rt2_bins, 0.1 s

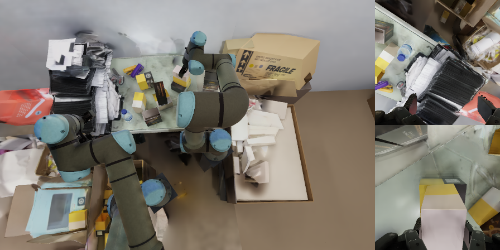R 477 -323 161, 19 18 -96, -42 90 9, 58. L 380 272 433, 48 0 -88, -1 100 0, 87. Camera -110 84 1186, 27 -20 -94, -60 -80 0

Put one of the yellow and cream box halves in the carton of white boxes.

0 126 125 133 128 128 126 88 128 128 128 128 128 128 0
